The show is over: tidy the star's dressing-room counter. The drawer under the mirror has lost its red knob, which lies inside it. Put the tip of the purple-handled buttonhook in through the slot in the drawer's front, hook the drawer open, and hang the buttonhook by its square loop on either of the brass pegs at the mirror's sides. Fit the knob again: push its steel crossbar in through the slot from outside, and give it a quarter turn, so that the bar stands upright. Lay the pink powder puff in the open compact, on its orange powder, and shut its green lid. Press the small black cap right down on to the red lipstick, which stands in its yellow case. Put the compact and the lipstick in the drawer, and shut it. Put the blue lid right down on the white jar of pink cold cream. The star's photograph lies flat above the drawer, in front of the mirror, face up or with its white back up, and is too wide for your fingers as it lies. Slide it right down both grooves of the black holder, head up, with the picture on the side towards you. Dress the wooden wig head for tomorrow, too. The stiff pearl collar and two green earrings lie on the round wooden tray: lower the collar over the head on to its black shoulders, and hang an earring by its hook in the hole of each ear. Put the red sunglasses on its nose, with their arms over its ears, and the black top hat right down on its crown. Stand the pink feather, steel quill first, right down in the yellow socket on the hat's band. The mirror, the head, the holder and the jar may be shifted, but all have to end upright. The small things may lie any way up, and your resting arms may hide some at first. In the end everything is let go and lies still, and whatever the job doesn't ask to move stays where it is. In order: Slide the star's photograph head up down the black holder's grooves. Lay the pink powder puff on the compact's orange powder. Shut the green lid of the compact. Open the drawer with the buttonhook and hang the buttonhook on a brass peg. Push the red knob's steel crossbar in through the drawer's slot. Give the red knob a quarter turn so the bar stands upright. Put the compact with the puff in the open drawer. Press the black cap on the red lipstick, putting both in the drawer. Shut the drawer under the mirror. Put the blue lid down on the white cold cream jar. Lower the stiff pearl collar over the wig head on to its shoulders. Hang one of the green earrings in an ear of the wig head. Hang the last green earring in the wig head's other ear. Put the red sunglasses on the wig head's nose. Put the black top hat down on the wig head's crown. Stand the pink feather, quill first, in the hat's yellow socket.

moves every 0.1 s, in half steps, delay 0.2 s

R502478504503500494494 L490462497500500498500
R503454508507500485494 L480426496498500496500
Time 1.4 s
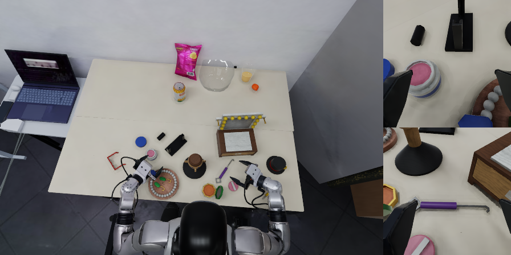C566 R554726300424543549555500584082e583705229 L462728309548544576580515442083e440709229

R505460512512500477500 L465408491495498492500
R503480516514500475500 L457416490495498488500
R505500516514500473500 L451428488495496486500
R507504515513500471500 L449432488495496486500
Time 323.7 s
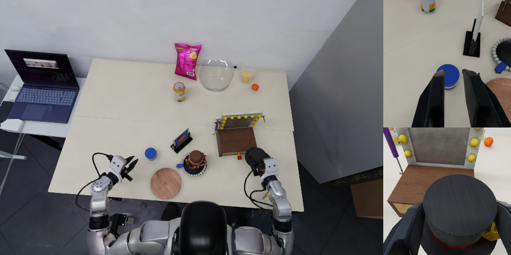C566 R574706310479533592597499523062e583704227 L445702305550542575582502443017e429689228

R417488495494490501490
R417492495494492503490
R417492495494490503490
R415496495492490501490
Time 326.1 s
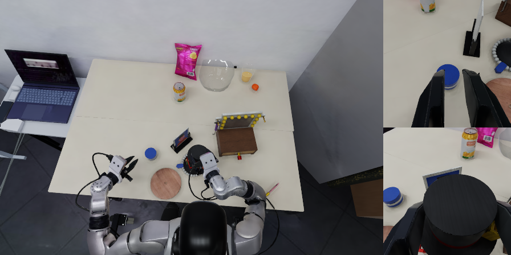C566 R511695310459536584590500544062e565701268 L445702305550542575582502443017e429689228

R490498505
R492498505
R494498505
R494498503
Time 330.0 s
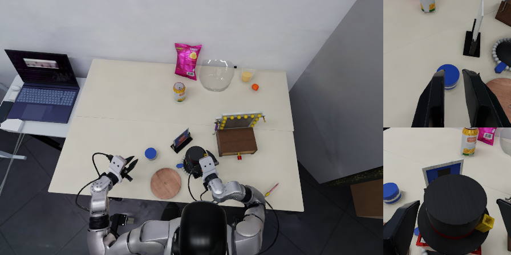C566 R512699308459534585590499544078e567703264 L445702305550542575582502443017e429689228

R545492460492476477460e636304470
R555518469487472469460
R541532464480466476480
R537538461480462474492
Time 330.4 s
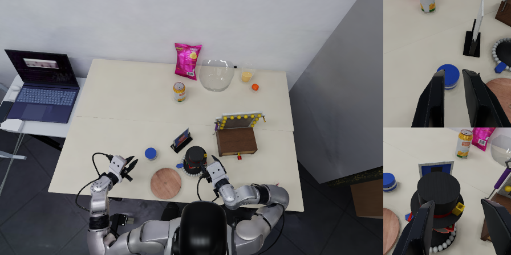C566 R521692302458537583586486549040e581684263 L445702305550542575582502443017e429689228

R545528466487464469500
R550522474493464468500
R554522477495464466500
R557520485497466466500
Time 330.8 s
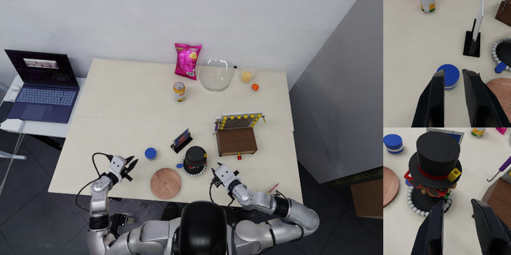C566 R529698296450554568571480567027e590667246 L445702305550542575582502443017e429689228

R559518489497468468500
R561520491497468468500
R567524488495470466500
R567528486495470466500
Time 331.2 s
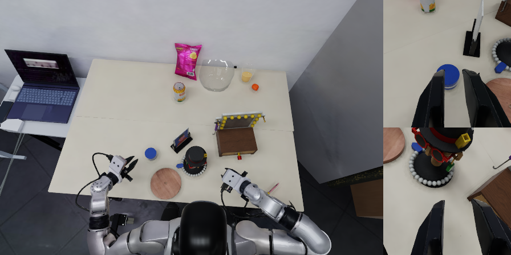C566 R537702291449566555550471582027e589657233 L445702305550542575582502443017e429689228

R571530486493470466500
R571532486493470466500
R573532486493472466500
R575534483493472464500
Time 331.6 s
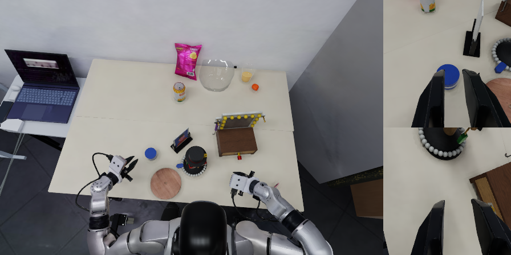C566 R547706288452577542525467591027e586652228 L445702305550542575582502443017e429689228

R577534483493472464500
R577534483495472464500
R577536483495474464500
R577536481493474464500
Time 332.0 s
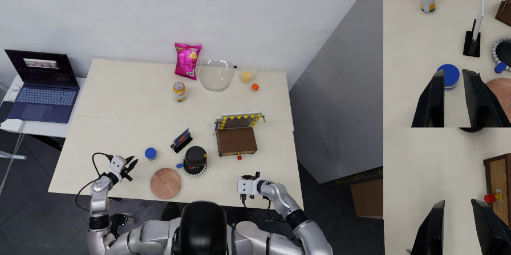C566 R556711284461587530500468595027e586652228 L445702305550542575582502443017e429689228

R577538481493472464500
R577538481493472464500
R579538481493472464500
R578538479493472464500
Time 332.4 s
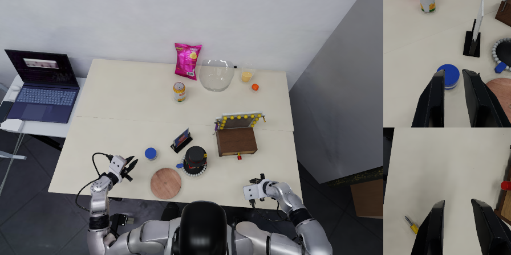C566 R567718281474594520475473593027e586652229 L445702305550542575582502443017e429689228

R578538479495472464500
R574538479495476466500
R567534484495480468500
R559528487496484474500
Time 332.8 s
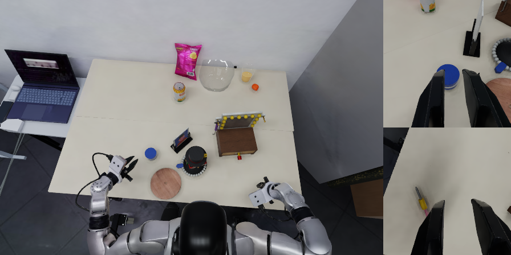C566 R577724277490599513453484587027e588654231 L445702305550542575582502443017e429689228

R549522490496488478500
R543518490496492482500
R535516491497494486500
R533514491499496488500
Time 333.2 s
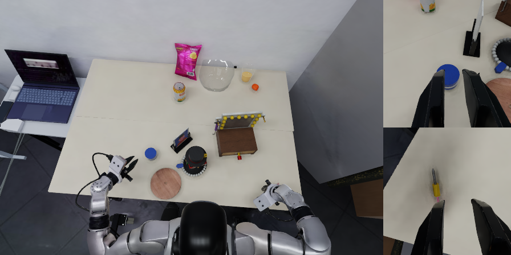C566 R584729275502599510440493580027e588656232 L445702305550542575582502443017e429689228

R530512493499498490500
R530512493499498490500
R530510493497500490500
R527510492497500490500
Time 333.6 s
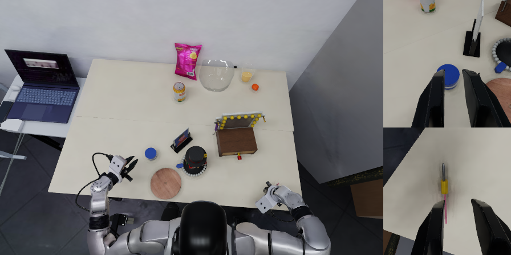C566 R587732274507599510435497576027e589657232 L445702305550542575582502443017e429689228

R522506494497502492500
R520504494500504496500
R516502497
R516500497500506498500
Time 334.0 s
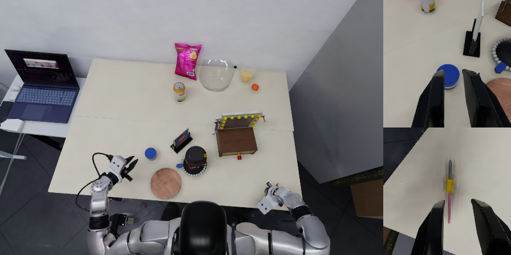C566 R588733273509599509433499574027e589658232 L445702305550542575582502443017e429689228

R516500497500506496500
R516500497500506496500
R514500497500506496500
R508500497
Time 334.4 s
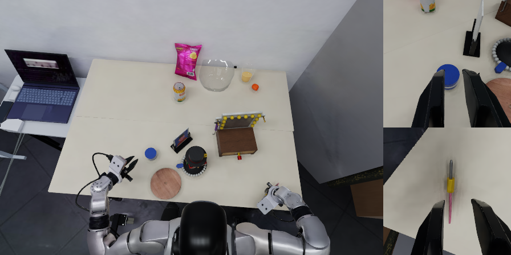C566 R589733273510599510433499575027e589658232 L445702305550542575582502443017e429689228

R504500498
hold
hold
hold
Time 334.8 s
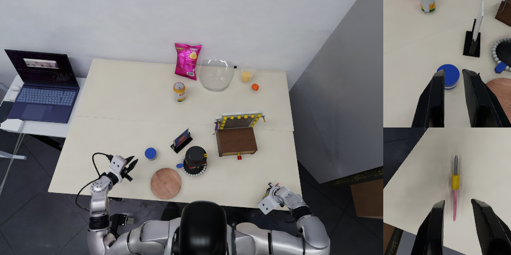C566 R590733273512599509435500576027e589658232 L445702305550542575582502443017e429689228

R500522502498500498500
R503546506496500496500
R505552508
R513544507499502494500
R514532505499502494500
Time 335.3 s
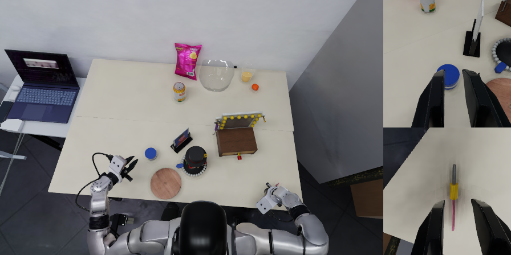C566 R589738273511599508435501576027e590661234 L445702305550542575582502443017e429689228

R510528505
R508514503
R504506502
hold
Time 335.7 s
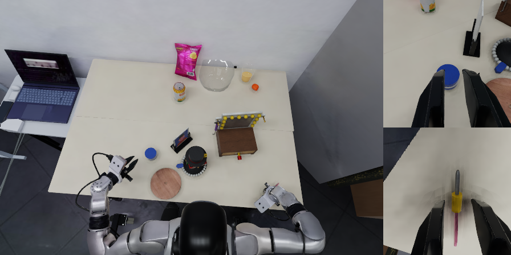C566 R591744274513599507435503576027e592666236 L445702305550542575582502443017e429689228

hold
R502500502502500500473
R500500502502500500473
R500500500500500500486
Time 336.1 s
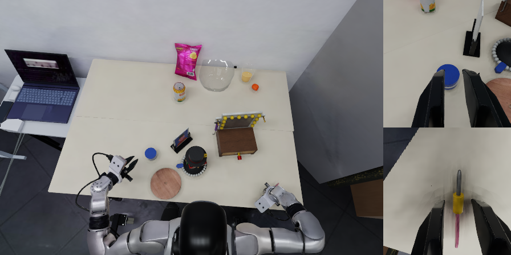C566 R591745274514599507436504576020e592667236 L445702305550542575582502443017e429689228

R500500500500500500492
R500500500500500500492
R498500500500500500492
R500484500
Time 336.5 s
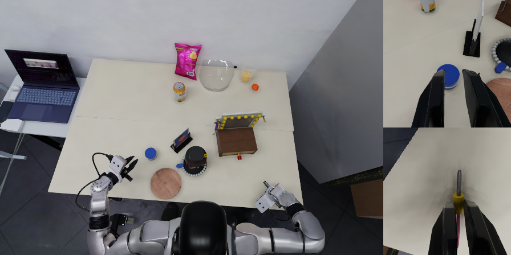C566 R591745274514599507436504577009e592666236 L445702305550542575582502443017e429689228

R500470500
R498448500
R492438505
R490454505
R488480503
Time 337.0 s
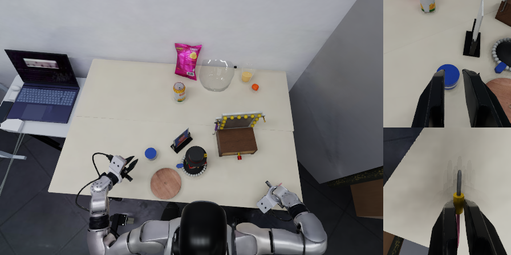C566 R593739273516598507436505577009e591663235 L445702305550542575582502443017e429689228

R490496503
R496498504
R498496504
R498496504
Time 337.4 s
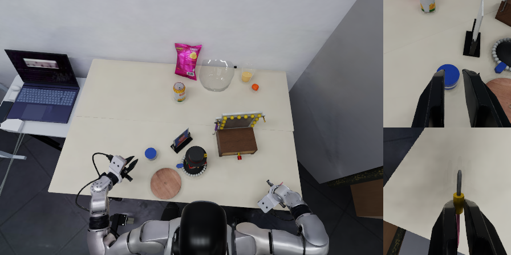C566 R592735274515599507436504577009e590660233 L445702305550542575582502443017e429689228

R498498502
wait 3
R484480527512488503492
R471458553523478508492
R459448564531470509492
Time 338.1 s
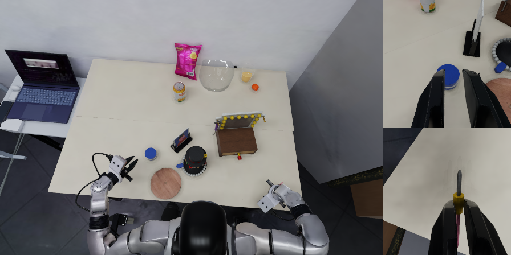C566 R591734274514599508435503576009e590660233 L445702305550542575582502443017e429689228

R457452560533468509492
R457456554533468507492
R454458552533468507492
R454460550533468507492
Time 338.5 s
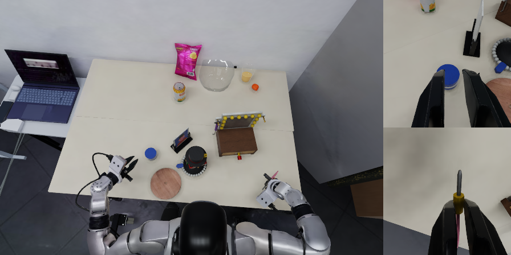C566 R585726284506596527425487564009e589657232 L445702305550542575582502443017e429689228

R454460548533468509492
R456462546535468509492
R456462542535468507492
R456462542535468507492
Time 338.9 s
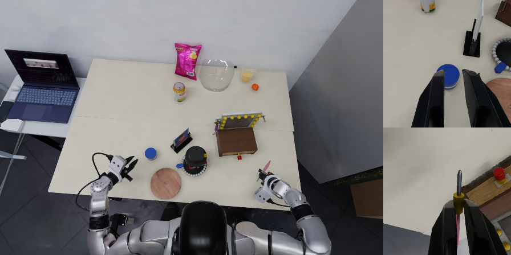C566 R577719292494589545416471545009e588656231 L445702305550542575582502443017e429689228

R455462540535468507492
R453464540535468509492
R451466538535468509492
R451466536535468509492
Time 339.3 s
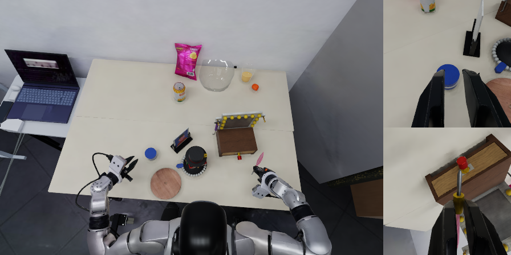C566 R570713298480578560411460522009e588656231 L445702305550542575582502443017e429689228

R453466532537468507492
R452468530537468507492
R452468528535468509492
R454472524535468509492
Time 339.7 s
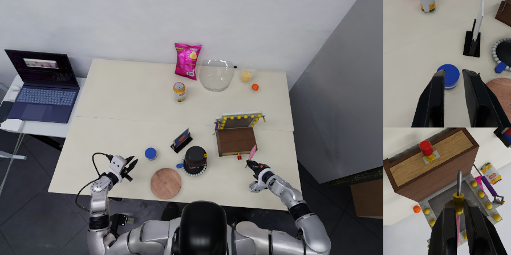C566 R562707304464563569412453497009e589658233 L445702305550542575582502443017e429689228

R458472524535470507492
R458474522537470507492
R456476520535470507492
R455476518535470507492
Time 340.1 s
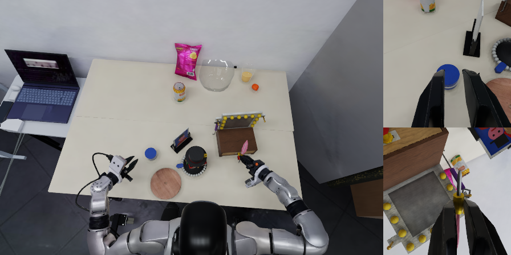C566 R553703307447546571418451471009e591662236 L445702305550542575582502443017e429689228

R455476516535470507492
R455476514537470509492
R455474512539470509492
R455476510539470507492
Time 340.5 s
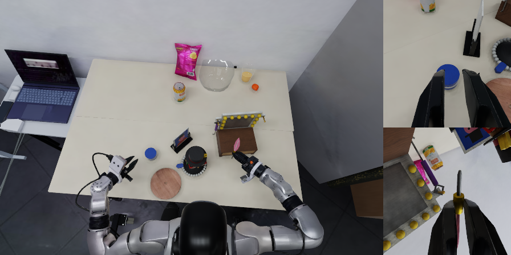C566 R545700310432529568428454447009e592668240 L445702305550542575582502443017e429689228

R455478508537470507492
R454480504537470507492
R456480502537470507492
R456482500539470507492
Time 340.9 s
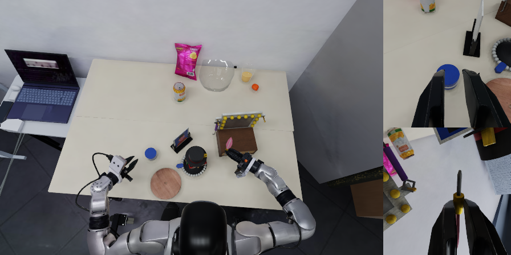C566 R538697311419511558442463427009e591676245 L445702305550542575582502443017e429689228

R454482498537470507492e477552536
R455486494537472507492
R461484495535474507492
R472484496529480506492
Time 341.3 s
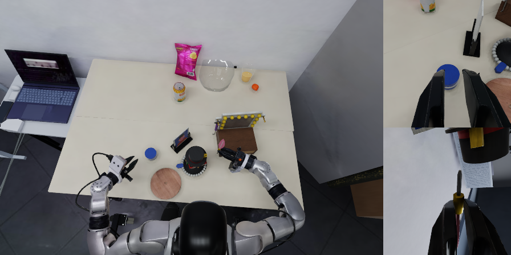C566 R530696311410497544458476412009e588684251 L445702305550542575582502443017e429689228

R475488494522484504492
R479490490518488504492
R479492490516488505492
R479492490516488505492e490498519
